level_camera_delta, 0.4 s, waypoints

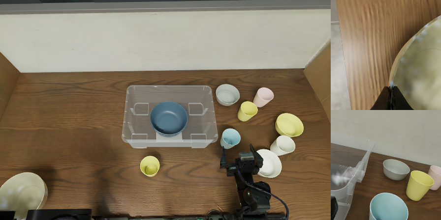R 269 701 231, -2 8 100, 97 -23 3, 93. L -517 766 -7, -35 92 19, 7 -18 98, 4. Camera 883, 1 87 49, 100 -1 0

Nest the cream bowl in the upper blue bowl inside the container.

R500500500500500500501 L500407634499526500496
